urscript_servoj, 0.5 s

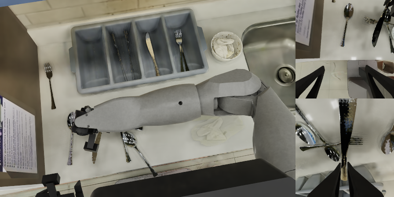R joints -57 -11 94 98 47 -21 91, 394 162 83, 21 -11 -97, 35 94 -3, 15. L joints -59 -8 20 -145 -10 48 28, 186 303 110, 57 -1 -82, 1 -100 1, 89. Camera 177 33 991, 29 -5 -96, -16 -99 0
servoj([-0.9959, -0.1849, 1.6479, 1.7051, 0.8195, -0.3707, 1.5905]) # right
rq_move(213) # right
servoj([-1.0297, -0.1450, 0.3410, -2.5332, -0.1778, 0.8429, 0.4932]) # left
rq_move(2) # left

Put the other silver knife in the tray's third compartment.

servoj([-1.0985, -0.2601, 1.6395, 1.7139, 0.7253, -0.1807, 1.6105]) # right
rq_move(255) # right
